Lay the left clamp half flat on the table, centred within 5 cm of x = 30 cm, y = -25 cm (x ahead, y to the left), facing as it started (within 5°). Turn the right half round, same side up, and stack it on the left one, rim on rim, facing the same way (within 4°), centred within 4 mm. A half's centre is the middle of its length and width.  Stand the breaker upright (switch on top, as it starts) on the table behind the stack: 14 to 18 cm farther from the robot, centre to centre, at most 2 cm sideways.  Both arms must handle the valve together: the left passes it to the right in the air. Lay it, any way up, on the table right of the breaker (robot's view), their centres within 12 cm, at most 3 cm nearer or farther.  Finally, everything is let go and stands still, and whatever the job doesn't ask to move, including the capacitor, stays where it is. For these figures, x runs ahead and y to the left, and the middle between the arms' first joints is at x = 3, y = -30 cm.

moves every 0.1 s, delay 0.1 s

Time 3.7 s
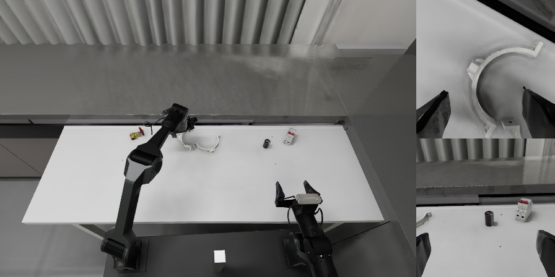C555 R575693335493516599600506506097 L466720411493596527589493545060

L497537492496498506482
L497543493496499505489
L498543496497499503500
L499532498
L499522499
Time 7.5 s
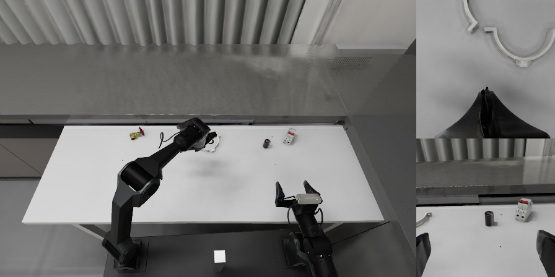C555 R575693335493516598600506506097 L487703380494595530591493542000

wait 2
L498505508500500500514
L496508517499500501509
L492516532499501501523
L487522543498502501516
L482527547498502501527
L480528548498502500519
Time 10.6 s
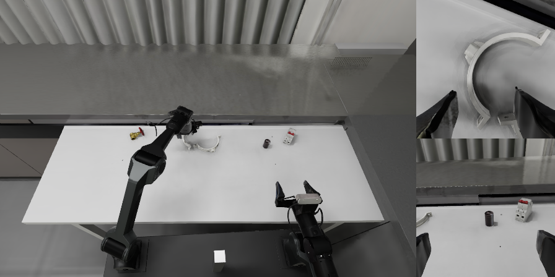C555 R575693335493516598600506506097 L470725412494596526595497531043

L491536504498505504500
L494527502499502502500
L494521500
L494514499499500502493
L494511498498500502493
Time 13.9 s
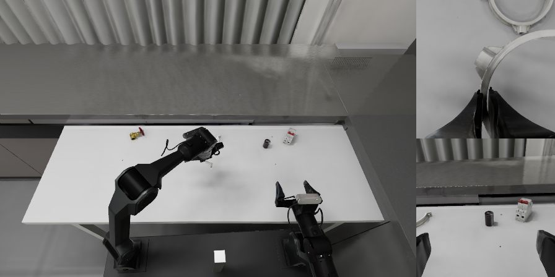C555 R575693335493516598600506506097 L494703361495596527592494539007

L496525430498491504494
L492535440499492504494
L493545462499494504494
L494550478499496504494
L496553491499498504494
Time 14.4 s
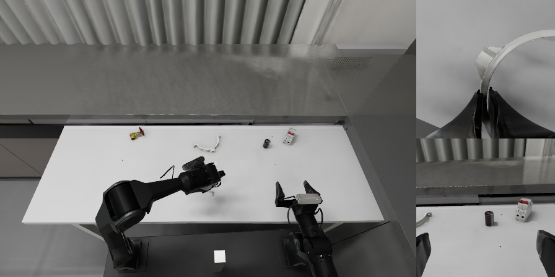C555 R575693335493516598600506506097 L493713339492596525589495546007

L496557496499498506494
L496557497498499506494
L496554497498499506494
L495541497498499506494
L494530496498499505494
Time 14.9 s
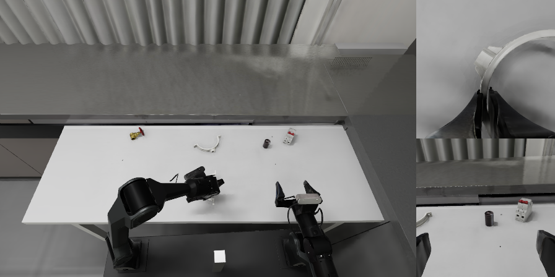C555 R575693335493516598600506506097 L494730339491596526588496547007

L493520496498499505494
L492515495498499505494
L492513495498499506494
L491513495498499506494
L491513495498499506494
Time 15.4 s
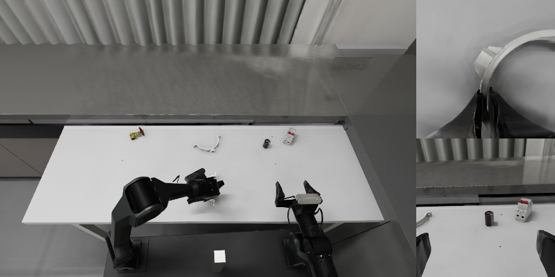C555 R575693335493516598600506506097 L494732339491596526588495547007

L491513495498499506494
L492510496498499505494
L494506497499499504494
L496502498
L497501499
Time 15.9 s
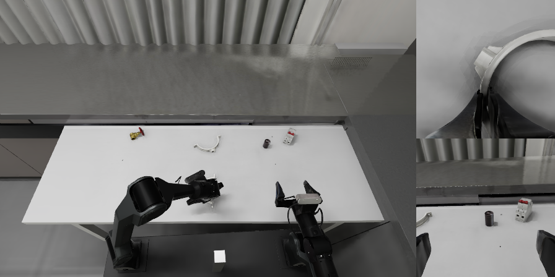C555 R575693335493516598600506506097 L493735338487596524588500548007

hold
hold
hold
R496488504496498497500 L501500499500500500523
R493476509492495493500 L502501498500500500523
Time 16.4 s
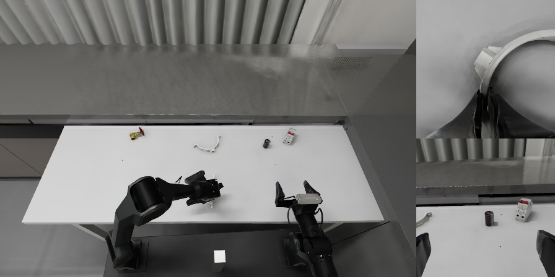C555 R575693335493518598600506506097 L492735338486596524588501548012

R485454524486490488495 L502487500500500500516
R477436537484486484495 L502472502
R470437551483482482494 L498455522497489496505
R466446558483481481500 L496444540495479491505
R461462563483479482495 L485455560493469487509
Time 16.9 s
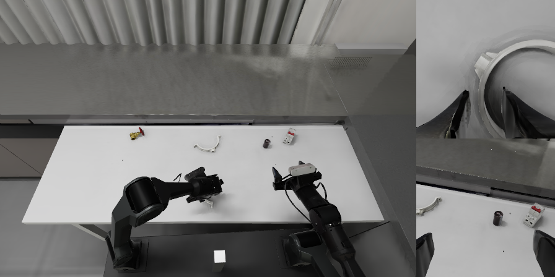C555 R566676350483545588596488525089 L491725343485597521582500557032

R456471565484478484500 L478470570492465485507
R451483564486477485495 L470485573492465484509
R449492562487476486500 L467495573493466483506
R447501557488476488500 L461498570496468482508
R445506552489476489500 L458497569498469482506
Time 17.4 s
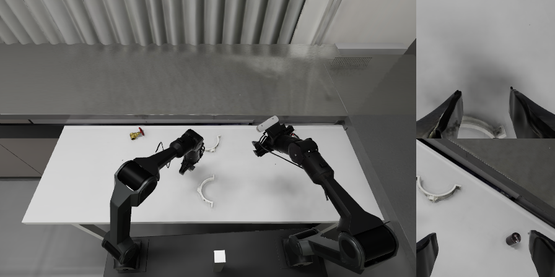C555 R547676378472571565579478557083 L476720372496600506543496590046

R443513545490476491495 L454494566501471482508
R443517539491476492495 L451492564502472482505
R443521531492475493495 L446490560504473482507
R444523525492475494500 L442489558505474482505
R445525517493475496500 L438487553507475483507
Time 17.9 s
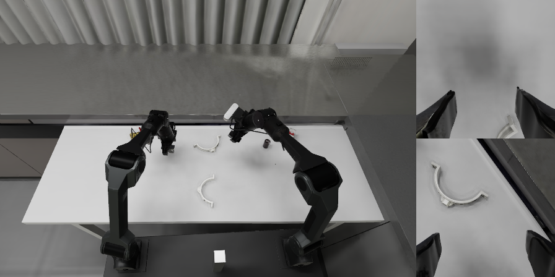C555 R524697398467586539552482583076 L450722395512599507502493600057

R447525511493475497500 L436485549509476483505
R448526504493475498495 L433482544511476484506
R450525498494474498495 L431480542512477485500
R459512493496478500500 L428479537513477486506
R468497490497482501500 L426479533514478486505
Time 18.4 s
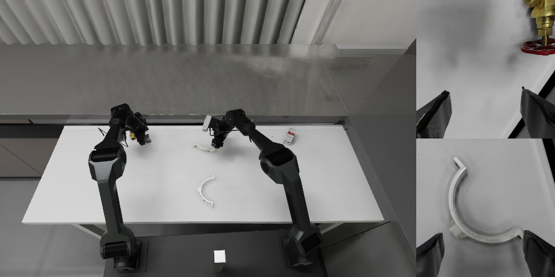C555 R506728402467593515522492597071 L419724408523596519466490594066

R479474491500489503500 L445486526513483489500
R487457493502494504500 L463491521512488492500
R491449494503496505500 L485488517511494495500
R492447494503497505500 L499482518511497496500
R493448493503497505500 L504477517510498497500
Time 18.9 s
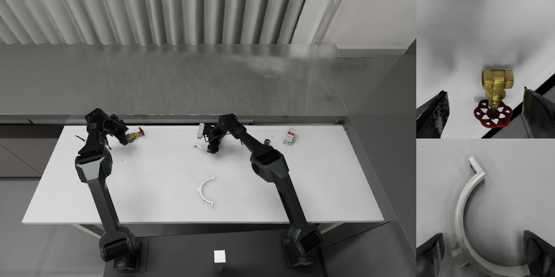C555 R502734402467594511516494599071 L402728409526593526452489587068

R493449493502497505500 L504477516509498497500
R494452494503497504500 L504477515509498497500
R495461496503498503500 L503477515509498497500
R497474498502499502500 L503478514509498498500
R499486499 L502482511507499499500
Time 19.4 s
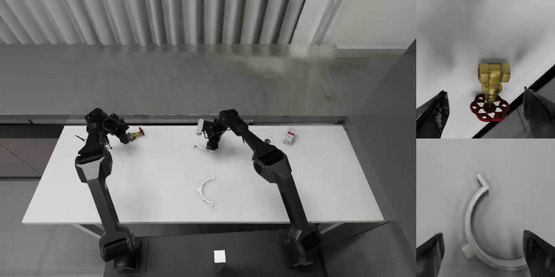C555 R500722400463592511513493599071 L403726412528591530450487586068

R500496500 L500488507504499500500
L500495503
hold
hold
hold
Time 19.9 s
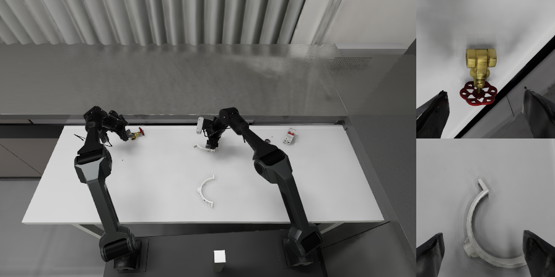C555 R500721400463592511513493599071 L403723413528590533450484585068

R497508498499500499488
R494516496497500499488
R490528492495499497477
R487538488494499496482
R490541489494500496489
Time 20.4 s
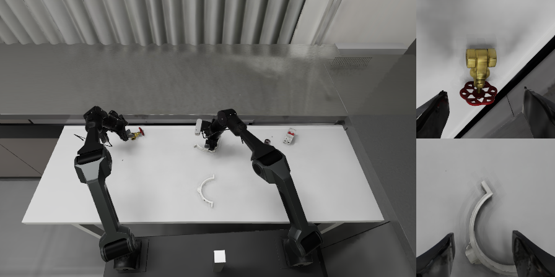C555 R498727398464593508512496599043 L403723413528590533450484585068

R494539493496500497500
R499528498
R502519501
R502512500500500499494
R502509500500500499494
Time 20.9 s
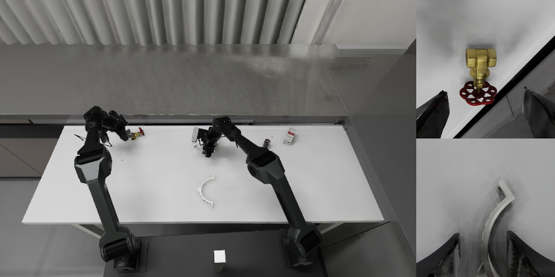C555 R496736396466594505513499599037 L403723414528590533450484585068

R502508499499500499489
R502508499499500499491
R502508499499500499488
R502506499499500499491
R502505499500500499489
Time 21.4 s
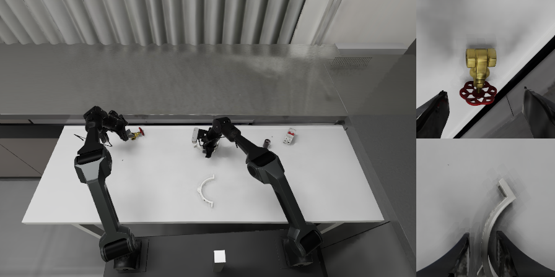C555 R496737396466594505513500599019 L403723414528590533450484585068

R502503500500500499492
R501502500500500499493
hold
R501501500500500500492
R501501500500500500493
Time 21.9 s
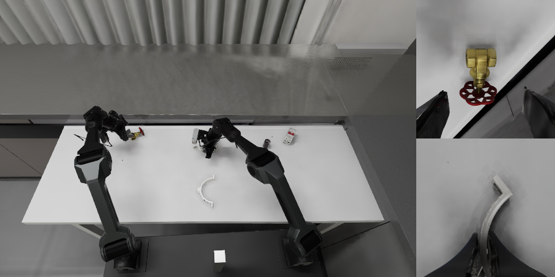C555 R496738396466594504513500599007 L403723414528590533450484585068

R501501500500500500494
R501501500500500500494
R501501500500500500494
hold
R500489498500502499494
R498477496500505499494
R493475485495518497494
R487475474491530496494
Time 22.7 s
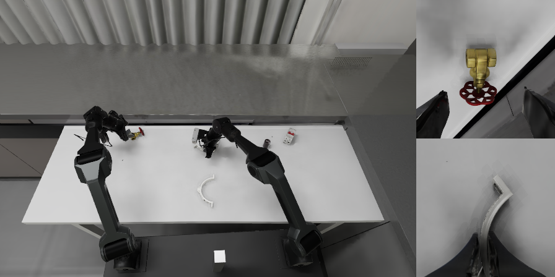C555 R497735395468595506519500598007 L403723414528590533450484585068

R484483466489538494494
R485490463489542493494
R488493464491543493494
R491494466493544493494
R493493468496544494494
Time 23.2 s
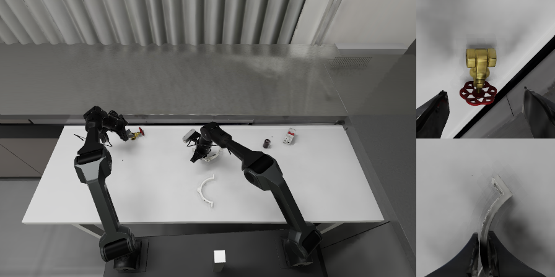C555 R490731380482598507569507572007 L403723414528590533450484585068

R494493469498545494494
R496492471501545495494
R496492473503544495494
R498491474505544496494
R499490475507544497494
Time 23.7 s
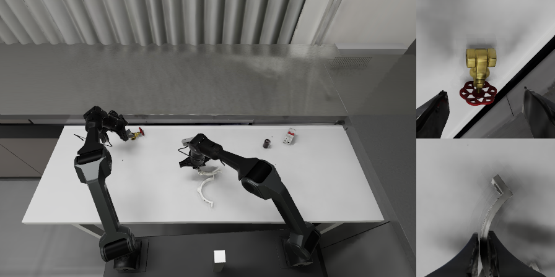C555 R487729367495599514598502518007 L403723414528590533450484585068

R501490475509543498494
R502489477510543499494
R502489479512542501494
R503489480514542502494
R504490486513534502494
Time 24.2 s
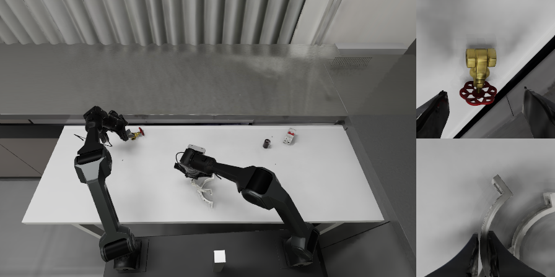C555 R485726355504597525591506460007 L403723414528590533450484585068

R505491491512527502494
R506494498508515500494
R506496503506507498494
R506498506505501496494
R506499507504500496494
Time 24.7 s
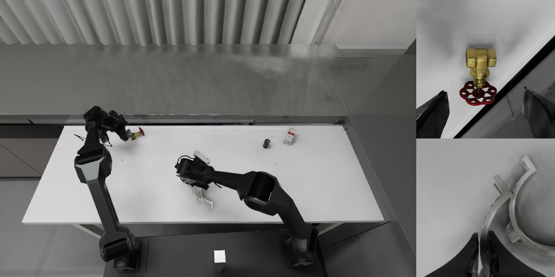C555 R484724351507595530578514439007 L403723414528590533450484585068

R506499506504499496494
R505499506504499496494
R505499505503499496494
R504500503502500497494
R503500501
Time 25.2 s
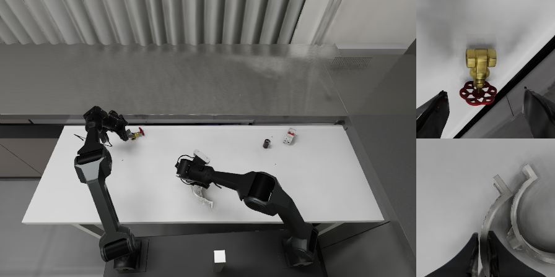C555 R485723353508594533580514441007 L403723414528590533450484585068

hold
hold
hold
hold
hold
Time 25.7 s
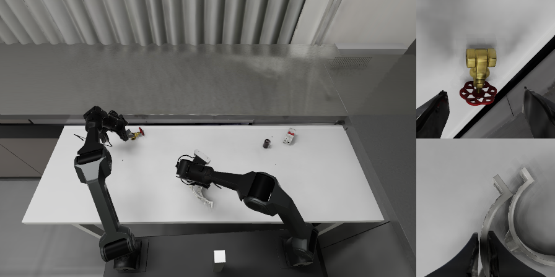C555 R485723353510594533579513441007 L403723414528590533450484585068

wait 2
R507505500499501498494
R514509500497503496494
R523515500496504493494
R531520501495506490494
R527520501495506491494
R520517501496505493494
R513511500497503496494
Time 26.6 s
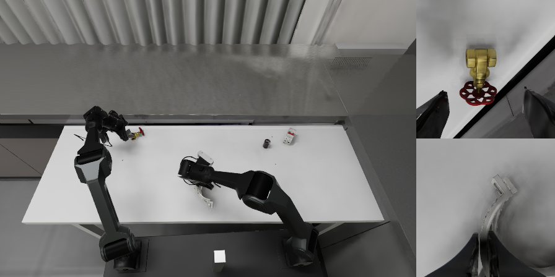C555 R492729353519594529577504437007 L403723414528590533450484585068

R510506499498502497494
R508504499498502498494
R508504499
R508504499
R508504499
R506503498
R505502499
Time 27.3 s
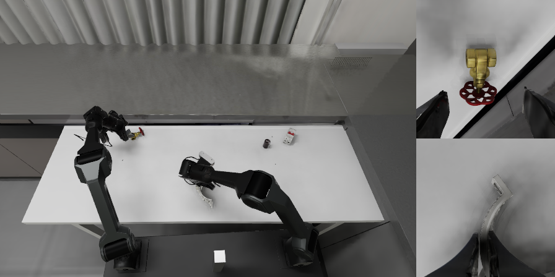C555 R493730353521594528577502436007 L403723414528590533450484585068

R504501499
R503501498
R502501498
R502500499
R502500499
R502500499
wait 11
R503502499
R504504498
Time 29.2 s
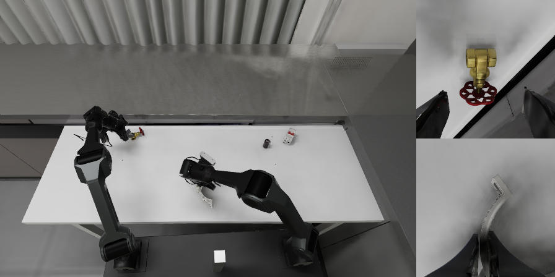C555 R494730353521594527576501435007 L403723414528590533450484585068

R503505499
R500504500
R498502502
R497502502
R497502502
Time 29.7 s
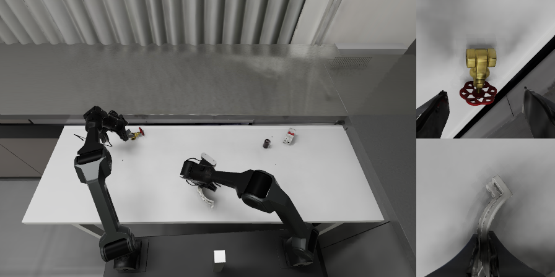C555 R496732352523594526576499435007 L403723414528590533450484585068

R497501502
R496501503
R496501503
R496501503
R496500503
R496499503
R496499503
R496499502
R496500502
R496500502
R496500502
R496500502
R497500501
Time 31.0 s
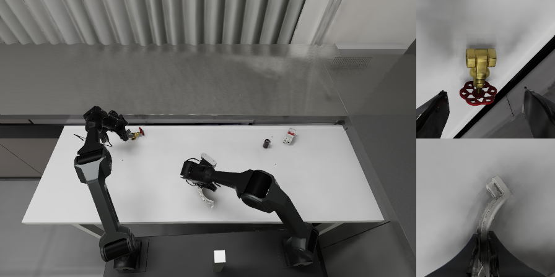C555 R495732352523594527576500435007 L403723414528590533450484585068

R498500501
hold
hold
hold
R500499500500500500523
R500499500500500500523
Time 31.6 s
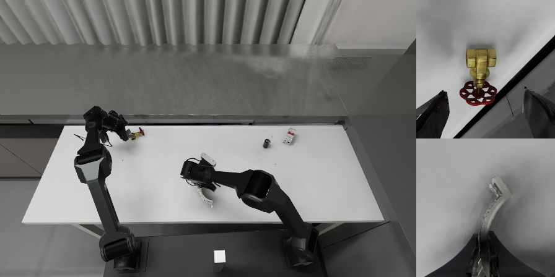C555 R495732353522594527576501435013 L403723414528590533450484585068

R500485501502499503516
R499471502503498506500
R510457518504496508500
R521449534504495510500
R537460550502494507509
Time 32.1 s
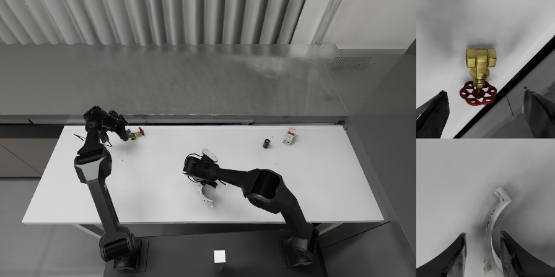C555 R497720358514594531577510437029 L403723414528590533450484585068

R546473557501494504509
R552488557500494501509
R553495556500494500505
R555497554501494500507
R556496553501495500505
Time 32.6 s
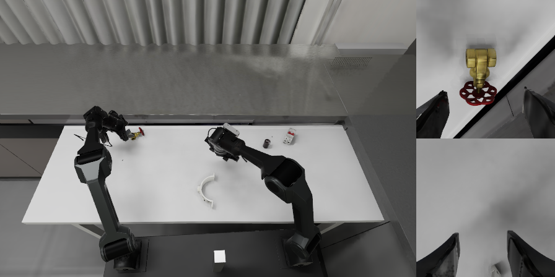C555 R521714382513594531580508440044 L403723414528590533450484585068

R560498549501495499507
R562499547502495499505
R565500542502495499507
R566499539503495499505
R569498535503495499507
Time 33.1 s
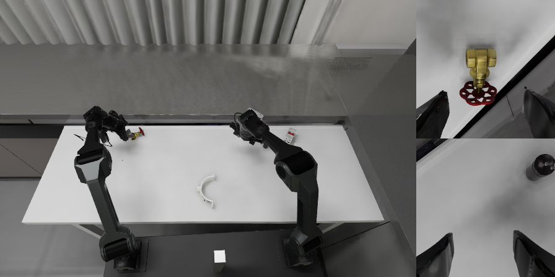C555 R550714400516594530582504443055 L403723414528590533450484585068

R570497532503495498505
R572496528504495498507
R573495525504496498505
R575495520505496497507
R576495517505496497505
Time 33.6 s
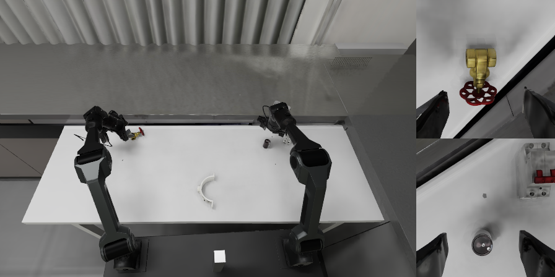C555 R583714408521593529583499445066 L403723414528590533450484585068

R556501514505496498500
R537507512506496499500
R515505512506497500500
R501502511506497501500
R496499510505498502500
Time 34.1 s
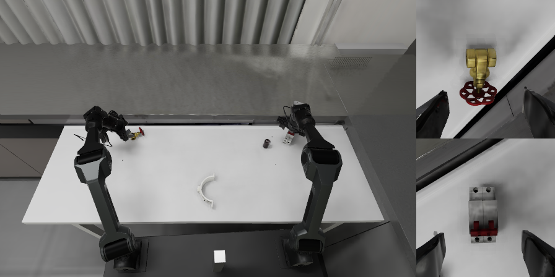C555 R600717410523592531584496447069 L403723414528590533450484585068

R494497510505498502500
R495496510505498502500
R495496510505499502500
R496497508504499501500
R497497506503499501500
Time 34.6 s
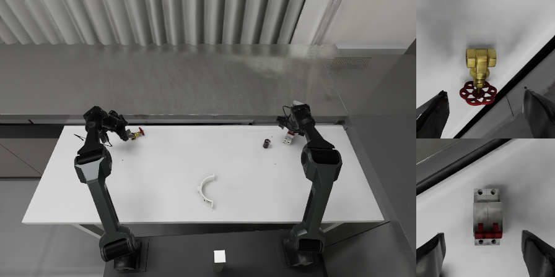C555 R599717411522592533585498448069 L403723414528590533450484585068

R498498504
R498499502
hold
hold
hold
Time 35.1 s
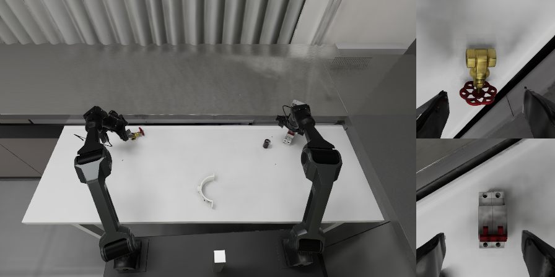C555 R599717412521591535585500448069 L403723414528590533450484585068

hold
R506505505 L500510504502506501496
R512511509 L500520508503511503500
R515522511 L501533507503510502500
R517530510 L502542504501506501500
R512531507 L502534502
R507529504 L502524501
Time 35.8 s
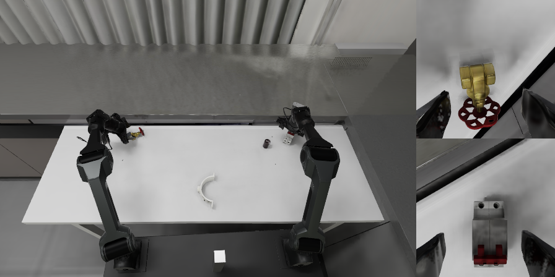C555 R603726415521592534586500448069 L402732415528590533459480589065

R504519502 L502513500
R503513500 L502508500
R504506499 L502506499
R504502498 L502506499
R504501498 L503506499
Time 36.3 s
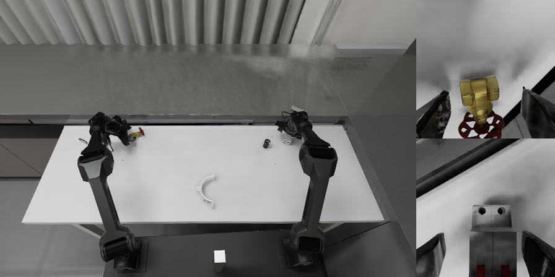C555 R602732416520591535586500449069 L402734416528590533458480589065

R504501497 L503506499
R504500498 L502506499500500499460
R504500498 L501505499500500499460
R504500498 L501502499500500499460
R503500498 L501501500500500499466
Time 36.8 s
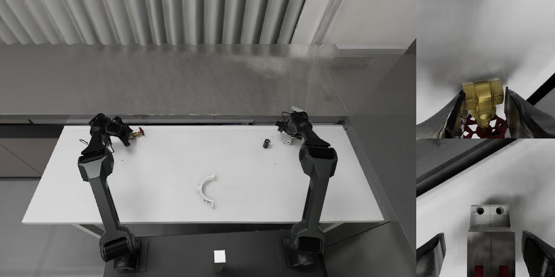C555 R603732416521591535586500449069 L403736415529590534458480589035

L501501499500500500465
L500501499500500500465
R499498501500500500460
R499498501500500500460
R500498501500500500460
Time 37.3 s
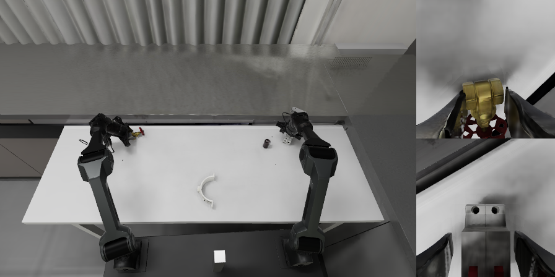C555 R604732415521592534586500448035 L403735416529589534458480589035

R499498501500500500465
R499499501500500500466
R499499501500500500466
R499499501500500500466
R500499501
R499499501
